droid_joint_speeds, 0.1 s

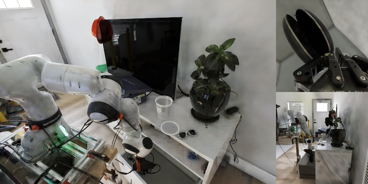R joints -68 98 13 -87 7 164 -112, 268 -241 208, 7 43 -90, -63 72 30, 11. Camera -203 -629 1168, 73 45 -52, 48 -88 -9

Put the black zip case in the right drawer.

[-0.02, 0.00, 0.02, -0.02, -0.15, 0.04, 0.09, 1.00]
